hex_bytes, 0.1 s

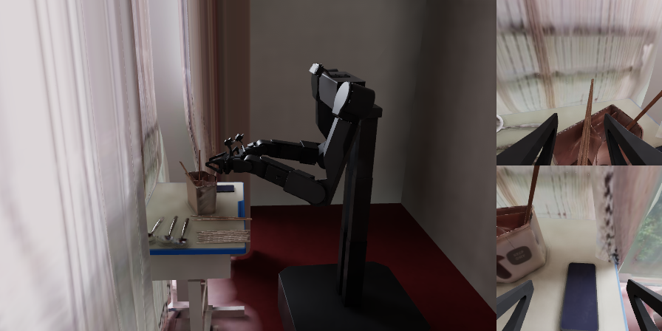R -90 716 2018, -92 38 -10, -11 -1 99, 99. L -159 631 1765, -98 4 21, 21 -2 98, 49. Camera 861, 0 34 94, 100 0 0

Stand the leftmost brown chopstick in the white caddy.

800800800800800800024800800800800800800804
